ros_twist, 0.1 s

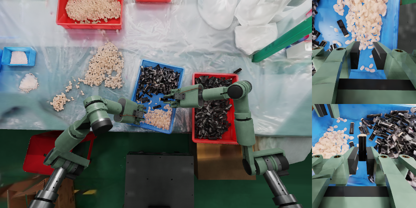R 568 -15 78, 1 67 -74, 100 -3 -1, 14. L 485 107 75, -7 -38 -92, -98 20 -1, 22. Camera 451 41 834, 12 0 -99, 2 -100 0

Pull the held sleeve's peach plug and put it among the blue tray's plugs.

right_twist: {linear: {x: 0.000, y: 0.000, z: 0.000}, angular: {x: 0.00, y: 0.00, z: 0.00}}
right_gripper: {position: 0.000}
left_twist: {linear: {x: 0.150, y: -0.073, z: 0.090}, angular: {x: -1.30, y: 0.20, z: 0.29}}
left_gripper: {position: 0.024}
